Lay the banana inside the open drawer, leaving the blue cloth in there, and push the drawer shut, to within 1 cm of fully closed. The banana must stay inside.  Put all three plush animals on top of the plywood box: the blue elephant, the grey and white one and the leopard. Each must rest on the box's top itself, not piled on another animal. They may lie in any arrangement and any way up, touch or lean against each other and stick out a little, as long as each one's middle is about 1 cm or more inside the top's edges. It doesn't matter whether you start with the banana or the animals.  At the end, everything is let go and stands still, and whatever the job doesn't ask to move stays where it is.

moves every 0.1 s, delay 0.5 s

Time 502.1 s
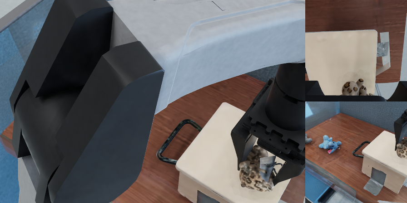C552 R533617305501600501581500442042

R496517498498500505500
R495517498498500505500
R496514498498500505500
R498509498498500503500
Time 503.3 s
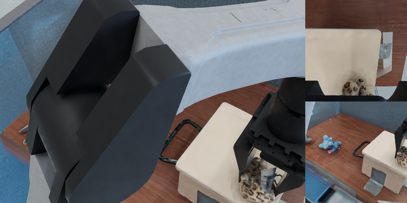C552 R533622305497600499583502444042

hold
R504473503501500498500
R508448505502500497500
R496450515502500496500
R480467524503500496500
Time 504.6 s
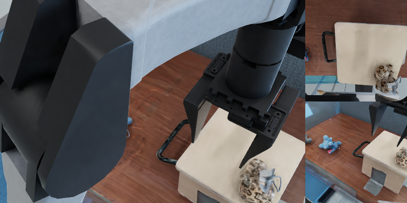C552 R509612318496600497586502449068

R427514532503514499500
R428515532502514499500
R428519531501513500500
R428524532499512500500
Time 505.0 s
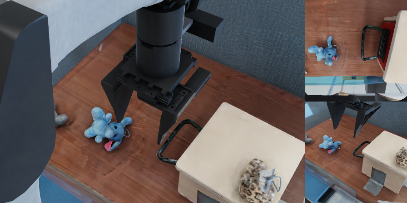C552 R487617327497600497585500447068

R439523527499511500500
R450517524500510500500
R472504520503509500500
R486496516504507500500
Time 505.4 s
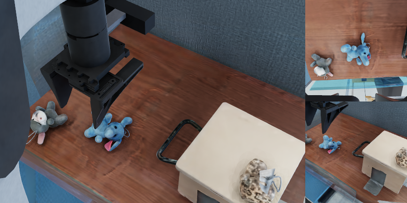C552 R460624339499600499582500443068

R494493512504505500500
R496493511504504500500
R496494509503503500500
R496494509503502500500
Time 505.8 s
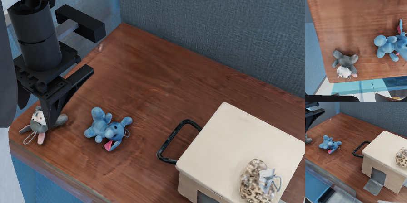C552 R446631343500600495579497438068

R497496507
R498498503
hold
hold
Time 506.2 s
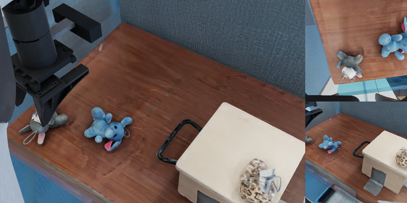C552 R445631344500600497577498436068

hold
hold
hold
R500519501500499500505
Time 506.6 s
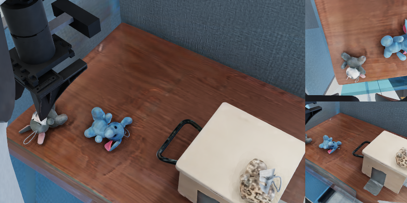C552 R444630346500600499576499435068

R499539501500499500505
R500549496
R502551484493499499500
R502537485494499500500
R502524487496499500500
R502514488497499500500
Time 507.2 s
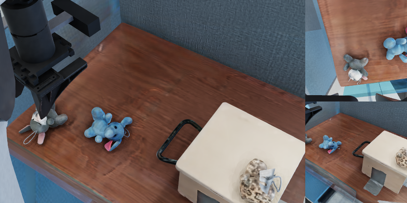C552 R444633350499600505576504435073

R502509489
R502508489497499500500
R502508489497499500500
R502508489497499500500
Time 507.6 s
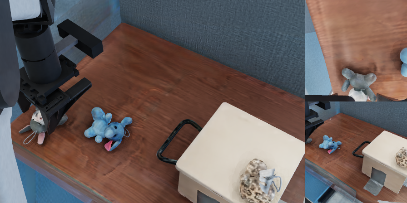C552 R444645349499600501576501435073

R502507488497499500500
R502505490497499500500
R502502495
hold
hold
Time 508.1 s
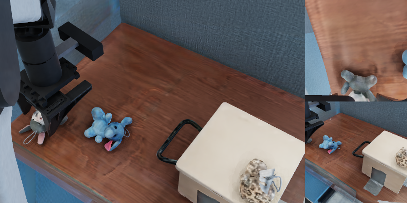C552 R444646348499600501576501435073

hold
hold
hold
R499499500500501500495
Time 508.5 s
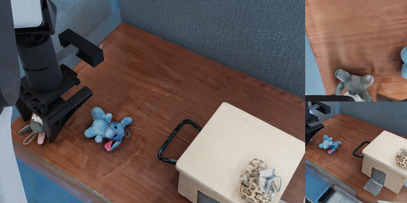C552 R444648346500600499577500436073

R499499500500501500495
R500499500500501500490
R500499500500501500490
R500499500500501500490
R499499500500501500490
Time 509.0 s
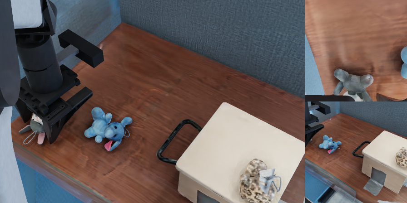C552 R444648346500600499577500437071

R499499500500501500495
R500499501500501500490
R500499501500501500490
R500499501500500500490
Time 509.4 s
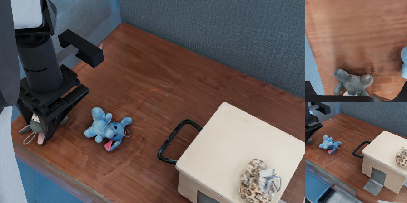C552 R444648346500600499577500437050

R504476504500502500490
R509452508500504500495
R533439510504512500490
R554436513510520500495
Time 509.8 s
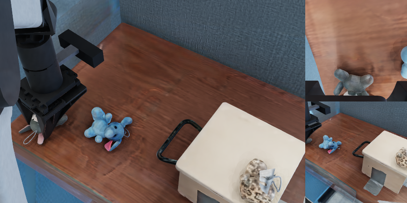C552 R444648346500600499577500436037

R566446504510528499495
R565458500508531498495
R559468498506534498505
R558472497505536498500
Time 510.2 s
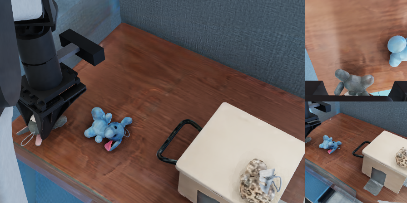C552 R450637344499600492572495431036

R558472498506539497500
R558471498506540496500
R557472496506541496500
R557473495506542495500
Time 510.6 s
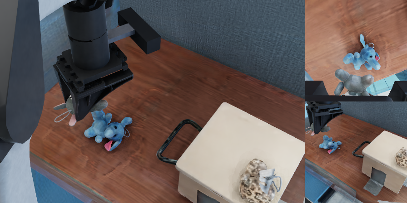C552 R470627341498600494547496412035

R558475493505542495500
R558475493504542495500
R560478492504541495500
R562483492502540496500
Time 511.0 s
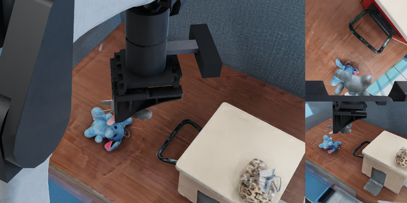C552 R491621337496600495499495400035

R564491489501538498500
R566496488500536499500
R568499487500530499500
R570501487501525498500
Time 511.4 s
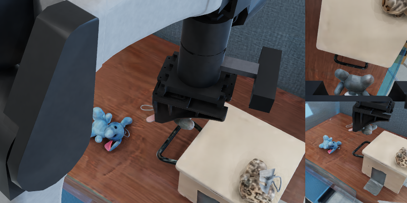C552 R508615333498600499460498408035

R558508490501516498500
R545514492501509498500
R523517498500503499500
R508517502
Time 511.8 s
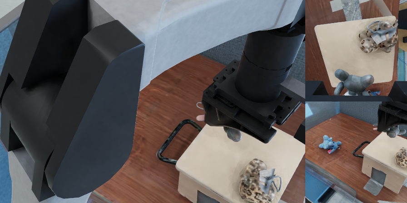C552 R531614327498600499425498433035

R504511503
R500508500
hold
R502500500
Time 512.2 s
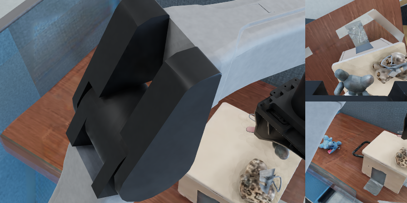C552 R543619324498600499418498442035

R502500500
R502500501
hold
hold
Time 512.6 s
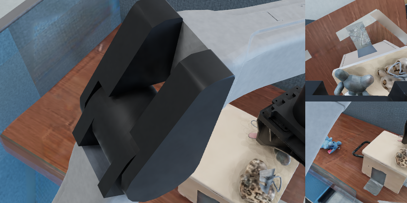C552 R543621324498600499418498442035

hold
hold
R500500500500500499531
R500499500500500499531
R500498499500500500520
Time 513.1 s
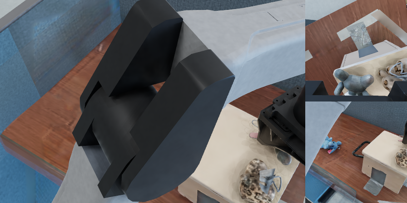C552 R544621324498600499418498442035

R500497500
R503481503501499498500
R506466507502499497500
R487472512502490497500
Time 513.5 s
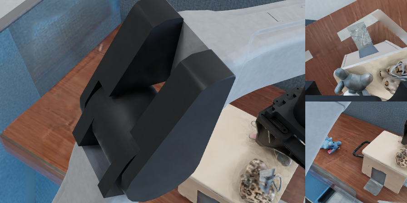C552 R544622324498600499418498442067

R466492515501482499500
R446509515498462502500
R444508514499447501500
R454502512501438499500
